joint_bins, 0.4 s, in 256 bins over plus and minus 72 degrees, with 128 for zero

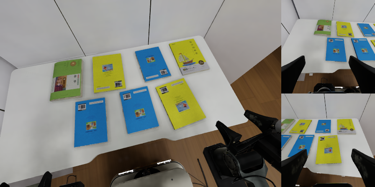R joints 0 0 -28 5 62 -2, 113 -282 270, 85 12 -51, 10 -99 -7, 99. L joints 1 -1 -32 -1 71 -1, 89 300 277, 82 -4 -57, -2 -100 4, 99. Camera 93 9 664, 39 -9 -92, -23 -97 0

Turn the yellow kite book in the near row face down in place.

done
